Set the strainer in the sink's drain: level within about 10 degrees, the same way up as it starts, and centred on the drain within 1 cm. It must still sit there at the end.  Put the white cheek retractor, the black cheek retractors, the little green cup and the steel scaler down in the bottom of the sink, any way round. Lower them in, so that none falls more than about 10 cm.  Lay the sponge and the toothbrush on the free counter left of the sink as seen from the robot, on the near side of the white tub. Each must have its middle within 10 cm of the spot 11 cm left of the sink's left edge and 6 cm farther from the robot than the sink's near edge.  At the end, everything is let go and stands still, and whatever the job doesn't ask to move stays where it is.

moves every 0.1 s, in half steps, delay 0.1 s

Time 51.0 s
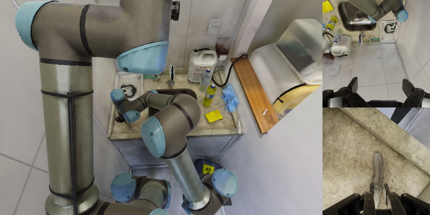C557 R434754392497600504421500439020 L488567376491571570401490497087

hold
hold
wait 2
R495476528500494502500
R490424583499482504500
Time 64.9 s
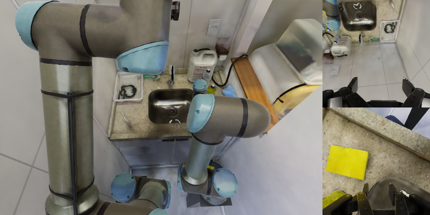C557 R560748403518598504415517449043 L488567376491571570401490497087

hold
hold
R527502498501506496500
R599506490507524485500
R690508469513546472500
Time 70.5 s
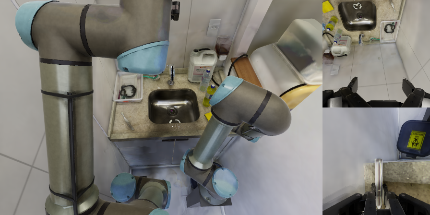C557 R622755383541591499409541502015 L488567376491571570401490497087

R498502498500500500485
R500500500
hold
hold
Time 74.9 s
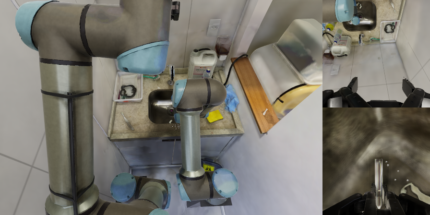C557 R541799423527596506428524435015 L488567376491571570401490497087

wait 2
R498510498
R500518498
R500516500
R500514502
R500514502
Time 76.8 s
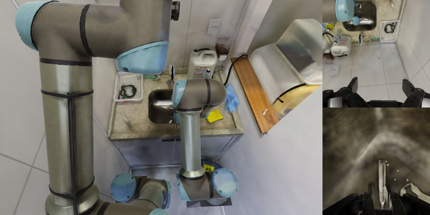C557 R541798423527596506428524435032 L488567376491571570401490497087

R500490500500500500540
R500500498500500500536
R500500498500500500523
R500498498500500500510
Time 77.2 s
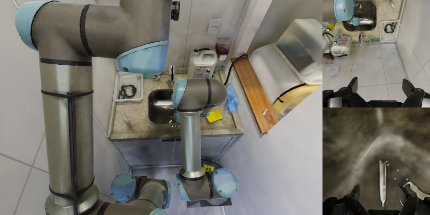C557 R541796423527596506428524435082 L488567376491571570401490497087

R500498500
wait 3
R502494500500498500500
R506482499498492502500
R513462496495486503500
R520444491493478505500
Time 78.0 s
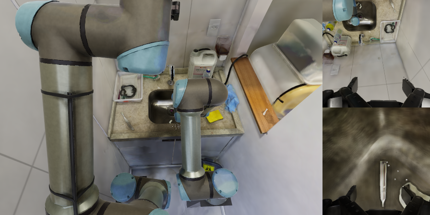C557 R541794423526596506430523433087 L488567376491571570401490497087

R527426486491472505500
R530414481489466506500
R535404475489462506500
R534400467490458509500
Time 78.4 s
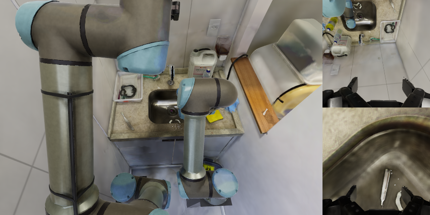C557 R546781420522597504443517420087 L488567376491571570401490497087

R535400461490456509500
R532402455490454510500
R529406450492454511500
R526412446494456509500
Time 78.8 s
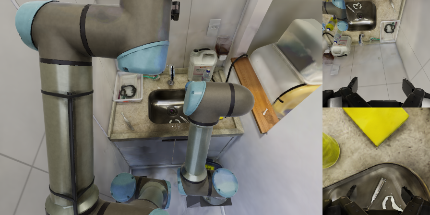C557 R552763413515599504467509406087 L488567376491571570401490497087

R521420447497458508500
R519432448497462508500
R514444454497466508500
R511456459499472506500
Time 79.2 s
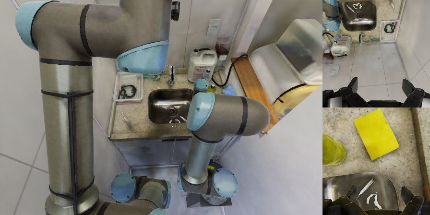C557 R555749404509600504492505400087 L488567376491571570401490497087

R507468469499478504500
R504480478500486502500
R502492490
hold
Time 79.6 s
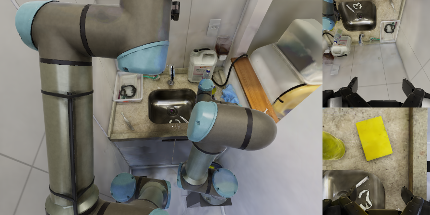C557 R556743398506600505504505400087 L488567376491571570401490497087

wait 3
R508504503
R527508509498492502500
R556512516495484503500
R581516522495474503500
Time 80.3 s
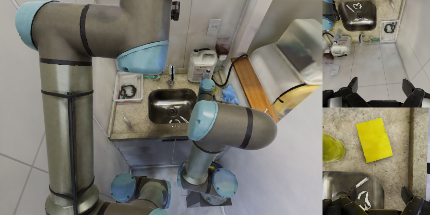C557 R559744399505600504507504400087 L488567376491571570401490497087

R596520520495472505500
R600524519495470505500
R597522514495472505500
R580518509497476506500
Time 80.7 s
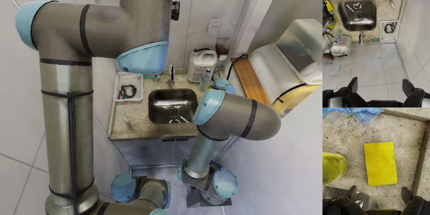C557 R576747402502600501525501403087 L488567376491571570401490497087

R552512503497486504500
R524504502500494502500
R506502501
hold
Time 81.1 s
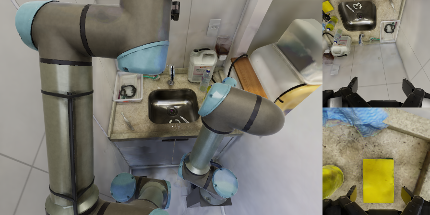C557 R585749403500600500533500406087 L488567376491571570401490497087

hold
hold
R504510501
R508522501500498500500
R510532502
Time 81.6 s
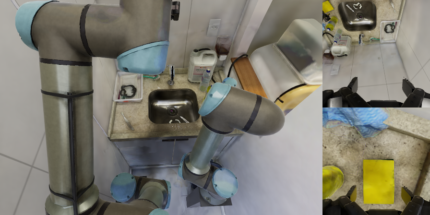C557 R585750403500600500533500406087 L488567376491571570401490497087

R508532501
R504532501
R502532500500498500500
R502522500
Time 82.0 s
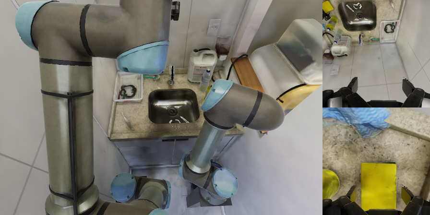C557 R586756403500600500534500406087 L488567376491571570401490497087

R500520500
R500520500
R500518500
R500514500
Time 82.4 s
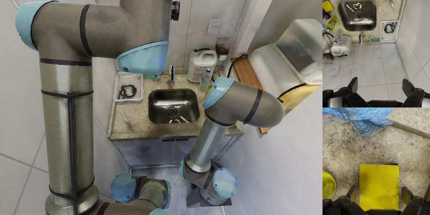C557 R587760403500600500535500406087 L488567376491571570401490497087

R500514500
R500512500500500500460
R500506500500500500460
R500500500500500500460
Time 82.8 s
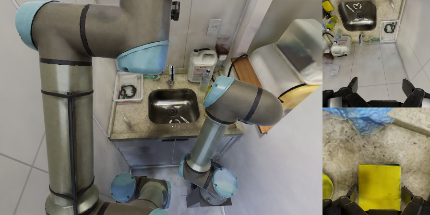C557 R587762403500600500535500406080 L488567376491571570401490497087

R500500500500500500460
R500500500500500500460
R500500500500500500460
R500500500500500500460
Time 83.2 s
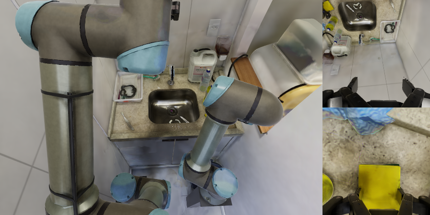C557 R587762403500600501535500406066 L488567376491571570401490497087

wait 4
R498492498
R499482496
R497474493
R499474494
R499476494
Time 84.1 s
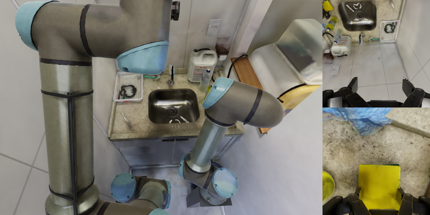C557 R586759403500600500535500406066 L488567376491571570401490497087

R499474494
R497474495
R499474496
R498484498
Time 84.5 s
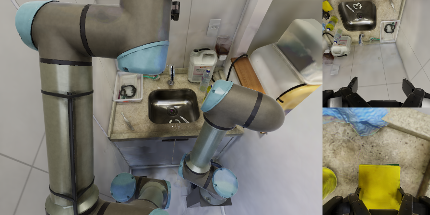C557 R586755401500600500535500406066 L488567376491571570401490497087

R500490500
hold
hold
R485498506
R442498517
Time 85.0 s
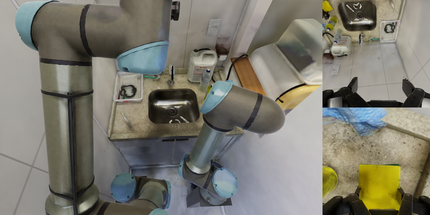C557 R586753401500600500535500406066 L488567376491571570401490497087

R382498529
R328500532
R295502524
R284502508
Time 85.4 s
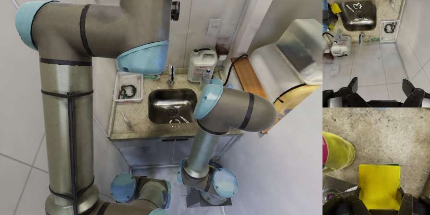C557 R564753406500600501535501406066 L488567376491571570401490497087

R295502491
R331502481
R389502483
R451500492
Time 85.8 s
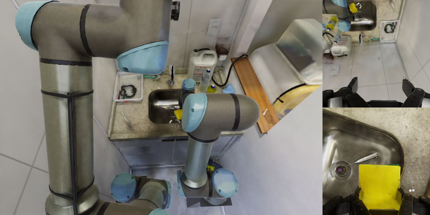C557 R529753404500600501535501406066 L488567376491571570401490497087

R488500498
hold
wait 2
R485500508
R437502524
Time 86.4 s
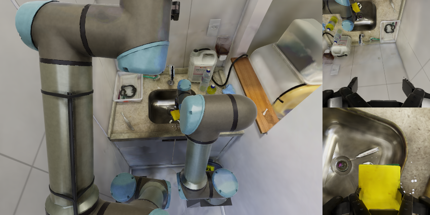C557 R525753404500600501535501406066 L488567376491571570401490497087

R367502540
R300506545
R255510533
R233516509
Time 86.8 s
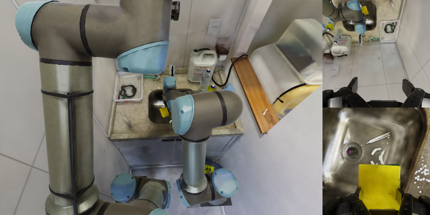C557 R500754411500600501535501406066 L488567376491571570401490497087

R243518483
R283518465
R357512468
R434506483
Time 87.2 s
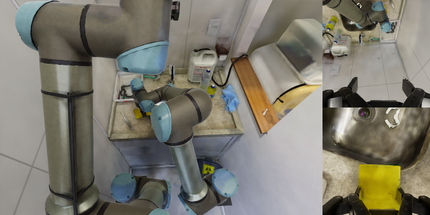C557 R456757408500600501535501406066 L488567376491571570401490497087

R485502495
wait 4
R500508500
R500518500
R500522500
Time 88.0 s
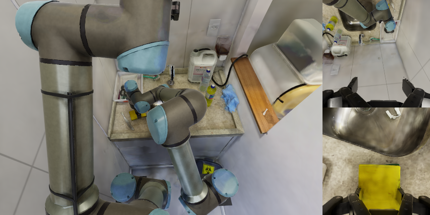C557 R451758407500600500535500406066 L488567376491571570401490497087

R502522498
R502512498500500500522
R500508500500500500522
R500502500500500500522
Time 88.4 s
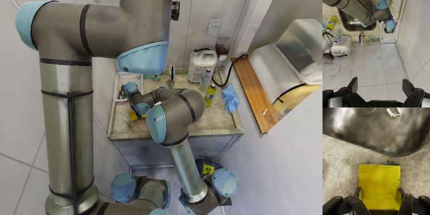C557 R451761407500600500535500406068 L488567376491571570401490497087

R500502500500500500517
R500490500
R500482500
R500472500
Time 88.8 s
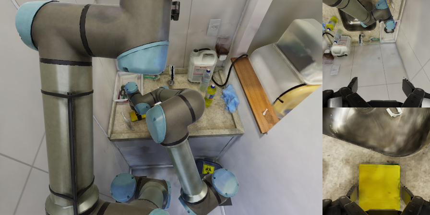C557 R451761407500600500535500406087 L488567376491571570401490497087

R500466502
R500464502
R500464502
R500464502500500500460
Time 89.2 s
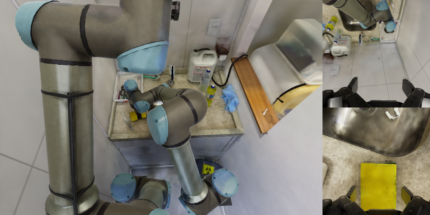C557 R451756407500600500535500406087 L488567376491571570401490497087

R500462502500500500460
R500474502500500500460
R500488500500500500464
R500498500500500500480
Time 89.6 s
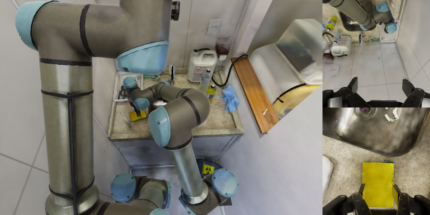C557 R451750407500600500535500406052 L488567376491571570401490497087

R500498500500500500489
hold
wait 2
R491478527499506506500
R477440575498518514500
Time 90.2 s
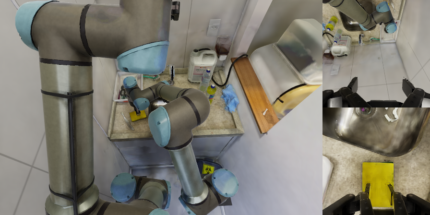C557 R451750407500600500535500406036 L488567376491571570401490497087

R471422597497522518500
R483452562496514511500
R495488517
R500506498
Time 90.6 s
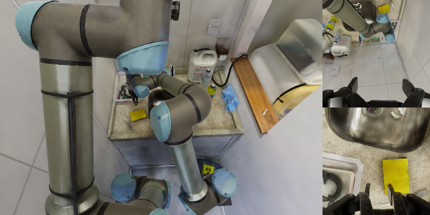C557 R448739420492600499525501403036 L488567376491571570401490497087

R500504500
R500504498
R500504498
R500504498
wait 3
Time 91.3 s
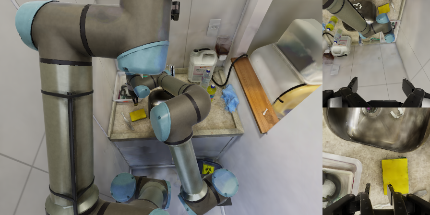C557 R448740419492600498525500403036 L488567376491571570401490497087

hold
R497500508
R490498525
R477494551500502500500
R467490576500504502500
R458490594499506504500
R456490604499506504500
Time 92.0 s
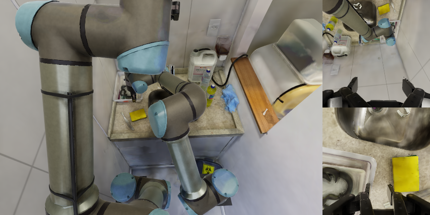C557 R443739429491600498524500403036 L488567376491571570401490497087

R455490610499506504500
R459492609499508504500
R462496603499508506500
R468498594499508506500
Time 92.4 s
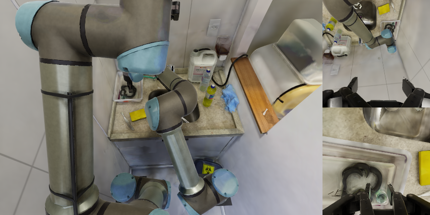C557 R435737449488599498520501402036 L488567376491571570401490497087

R472500582499506504500
R478500569497504504500
R485502552497504504500
R491502539
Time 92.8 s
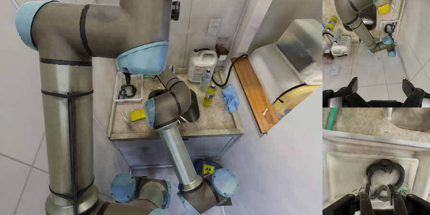C557 R431738463486599498517500401036 L488567376491571570401490497087

R494502521
R496500510
hold
hold
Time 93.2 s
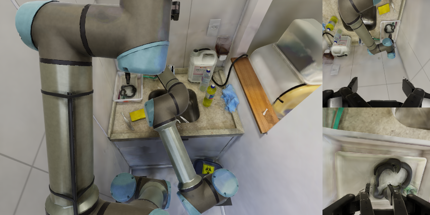C557 R430738467485599497516500401036 L488567376491571570401490497087

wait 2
R498510502
R496520501500496500500
R494528501500494500500
R494528501502492500500
